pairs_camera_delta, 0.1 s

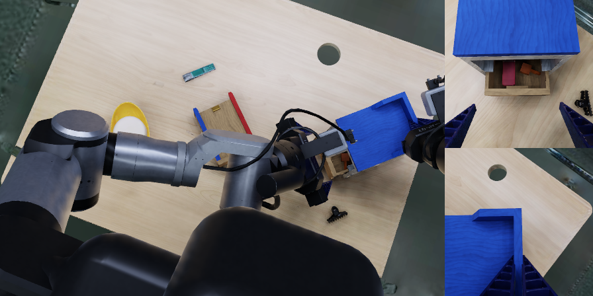R 357 -49 1107, -21 -40 89, 93 -36 6, 9. L 187 19 1155, 57 -9 82, 36 92 -16, 101. Camera 1226, 0 -16 -99

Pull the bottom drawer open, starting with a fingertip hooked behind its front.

R: position x=+0 y=+0 z=+0 rotation rx=-0.1 ry=-0.1 rz=+0.0 grip=-9 | L: position x=+1 y=+0 z=-1 rotation rx=+0.0 ry=+0.1 rz=+0.5 grip=+2
